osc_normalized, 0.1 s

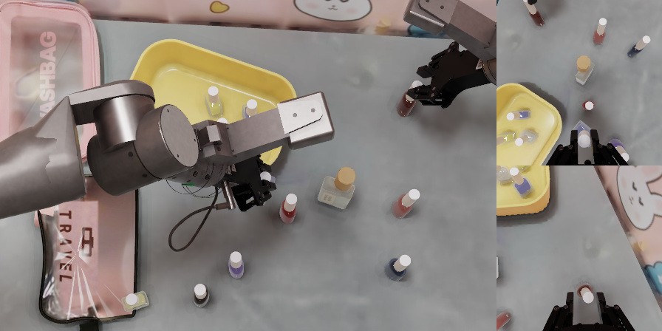R 561 -172 104, 16 44 -89, 94 -34 0, 29. L 379 33 168, 16 -44 -88, -94 -34 0, 16. Camera 147 30 966, 30 3 -95, 10 -99 0

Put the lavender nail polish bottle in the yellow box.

[-0.005, 0.017, 0.030, 0.003, -0.006, 0.009, 0.15, 0.031, 0.024, 0.001, -0.001, -0.001, 0.009, 0.83]
